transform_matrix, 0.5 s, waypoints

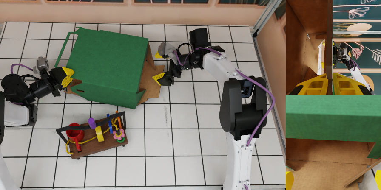R 498 -108 81, 13 87 -48, 99 -14 1, 92. L 445 198 124, 55 -83 0, 0 0 100, 3. Camera 1 -4 859, 44 -5 -90, -3 -100 5
right matrix: 0.052 0.991 0.125 0.498 0.482 -0.135 0.866 -0.108 0.875 0.015 -0.484 0.081; gripper: 0.092
left matrix: 0.834 0.001 0.552 0.445 0.552 -0.003 -0.834 0.198 0.001 1.000 -0.003 0.124; gripper: 0.003

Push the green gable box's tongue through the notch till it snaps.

right matrix: 0.088 0.988 0.131 0.504 0.502 -0.157 0.850 -0.084 0.860 -0.009 -0.510 0.046; gripper: 0.093
left matrix: 0.813 0.002 0.582 0.449 0.582 -0.003 -0.813 0.202 0.000 1.000 -0.004 0.124; gripper: 0.000
